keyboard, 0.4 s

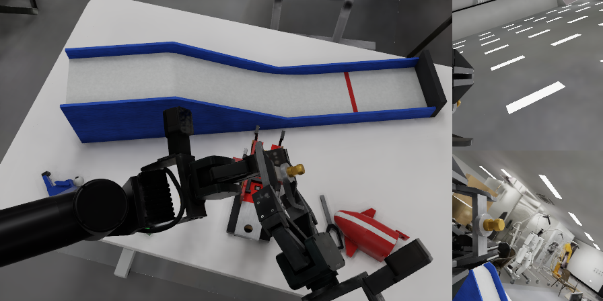R 64 552 215, -42 -8 90, 46 84 29, 87. L 70 572 269, 86 -50 7, -46 -84 -30, 6. Camera 853, 0 90 44, 100 0 0

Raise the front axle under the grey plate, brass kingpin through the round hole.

R> r1 x47 L> w1 x6
